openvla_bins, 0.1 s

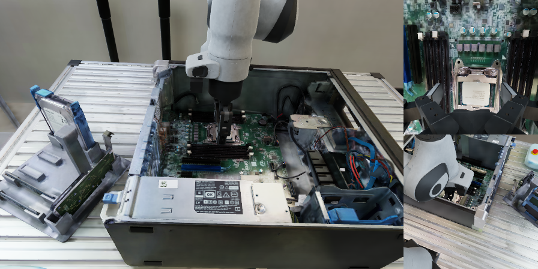R 45 -11 610, -5 77 63, -3 -64 77, 85. Camera 459, 5 -71 -70

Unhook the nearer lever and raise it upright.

133 128 128 128 128 128 255
